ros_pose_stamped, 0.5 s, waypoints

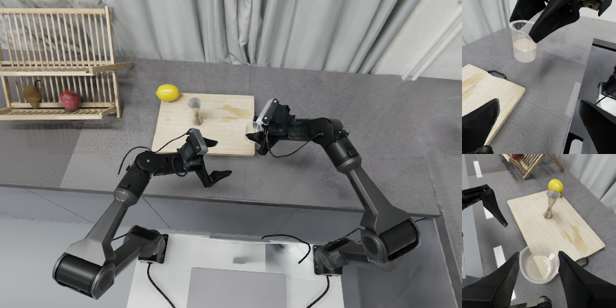R 298 -13 229, 36 69 -62, 91 -42 5, 48. L 222 80 177, 39 -80 -46, -89 -45 4, 100. Camera -119 39 872, 46 1 -89, 7 -100 2
right_pose: {position: {x: 0.2977, y: -0.0131, z: 0.2286}, orientation: {x: -0.755, y: -0.493, z: -0.377, w: 0.215}}
right_gripper: {position: 0.0484}
left_pose: {position: {x: 0.2224, y: 0.0800, z: 0.1771}, orientation: {x: 0.732, y: -0.439, z: 0.436, w: 0.286}}
left_gripper: {position: 0.0998}

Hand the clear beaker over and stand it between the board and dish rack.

right_pose: {position: {x: 0.2397, y: -0.0100, z: 0.2274}, orientation: {x: -0.703, y: -0.568, z: -0.330, w: 0.274}}
right_gripper: {position: 0.0421}
left_pose: {position: {x: 0.2294, y: 0.0525, z: 0.1836}, orientation: {x: 0.651, y: -0.514, z: 0.439, w: 0.346}}
